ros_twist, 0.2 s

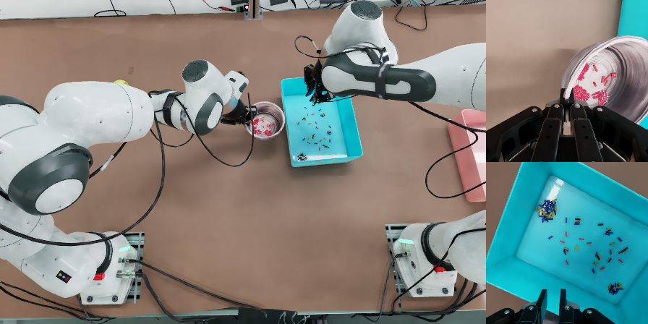R 476 -169 180, -3 14 -99, -87 -50 -4, 19. L 418 47 113, 2 -35 -94, 6 -93 35, 6. Camera -20 55 1069, 30 1 -96, -3 -100 -2

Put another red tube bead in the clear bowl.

right_twist: {linear: {x: 0.031, y: -0.089, z: -0.224}, angular: {x: -0.26, y: -0.03, z: 0.04}}
right_gripper: {position: 0.019}
left_twist: {linear: {x: 0.000, y: 0.000, z: 0.000}, angular: {x: 0.00, y: 0.00, z: 0.00}}
left_gripper: {position: 0.000}
